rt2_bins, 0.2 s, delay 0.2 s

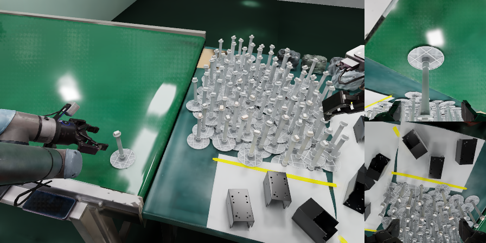R 377 -365 405, 47 2 -88, -2 100 1, 87. L 515 286 139, 44 -63 -64, 82 57 1, 88. Camera -65 -24 792, 72 4 -69, 6 -100 0

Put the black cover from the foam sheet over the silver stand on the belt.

0 128 128 128 128 128 128 1 109 148 152 126 128 128 0
